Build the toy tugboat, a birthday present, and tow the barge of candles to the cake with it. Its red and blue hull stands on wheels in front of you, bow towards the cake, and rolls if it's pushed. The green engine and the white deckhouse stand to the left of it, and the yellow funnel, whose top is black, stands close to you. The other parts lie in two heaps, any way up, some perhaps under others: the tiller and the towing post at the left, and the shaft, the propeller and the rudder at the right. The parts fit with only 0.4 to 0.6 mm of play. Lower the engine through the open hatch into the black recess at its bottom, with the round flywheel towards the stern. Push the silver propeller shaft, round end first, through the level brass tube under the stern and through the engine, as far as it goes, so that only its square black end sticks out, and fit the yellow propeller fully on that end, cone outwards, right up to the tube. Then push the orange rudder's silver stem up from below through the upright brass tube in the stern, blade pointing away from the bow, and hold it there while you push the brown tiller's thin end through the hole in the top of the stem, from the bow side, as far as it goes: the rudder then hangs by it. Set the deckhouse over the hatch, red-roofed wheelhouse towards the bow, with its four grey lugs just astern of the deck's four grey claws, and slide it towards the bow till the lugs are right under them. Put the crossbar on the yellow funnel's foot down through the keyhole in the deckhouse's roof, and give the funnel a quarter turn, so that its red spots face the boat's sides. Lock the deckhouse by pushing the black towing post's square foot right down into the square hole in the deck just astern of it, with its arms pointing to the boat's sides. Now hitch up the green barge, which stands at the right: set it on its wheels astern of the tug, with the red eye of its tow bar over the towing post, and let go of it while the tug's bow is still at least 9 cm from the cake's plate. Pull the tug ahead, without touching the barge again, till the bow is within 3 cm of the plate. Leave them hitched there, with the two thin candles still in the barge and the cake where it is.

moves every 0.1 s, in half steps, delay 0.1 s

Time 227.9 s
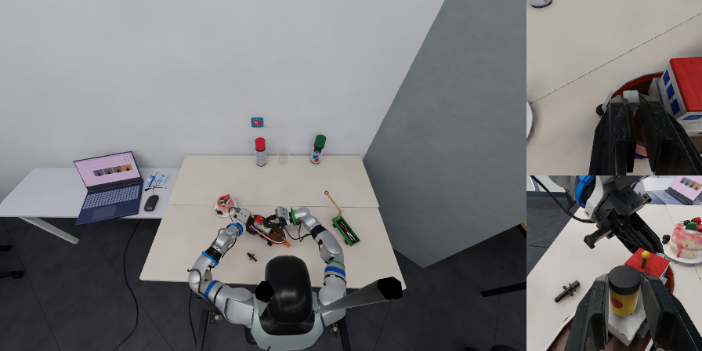C551 R495717350405529492491498600025e558695312 L481726363549550571582501443011e437697290

R500502503500502500514
R500502503500502500510
R499502502500500500507
R491490499504498505500
R493490500504498505500
R492490497
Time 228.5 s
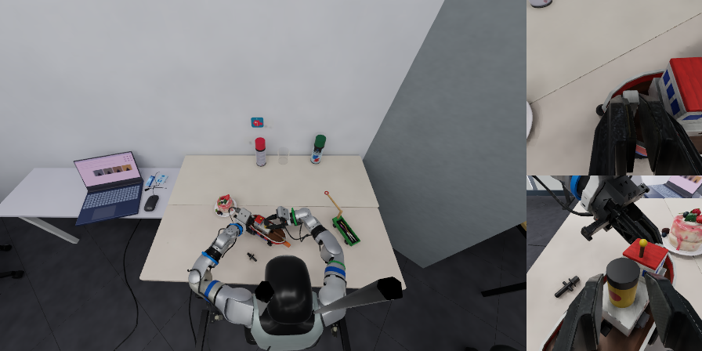C551 R496719351405530493492500600035e557696312 L481726363549550571582501443011e437697290

R495492497500492503500
R498496496497488500500
R503498500496486499500
R508498503497486498500
R508500503498492499500
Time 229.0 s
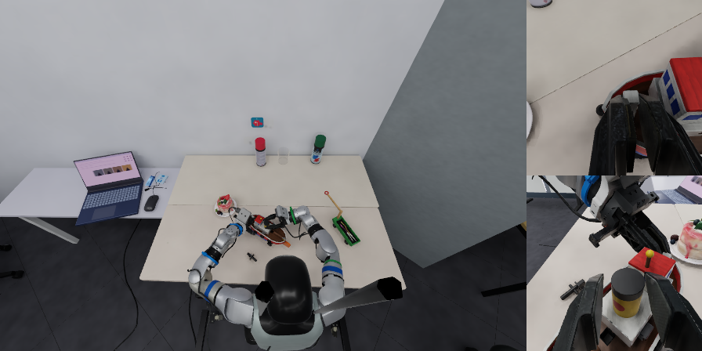C551 R494717349406528483482501598035e552695313 L481726363549550571582501443011e437697290

R511504505
R508504503500500497465
R504504501500500497465
R503502500500500497476
R501502498500498497476
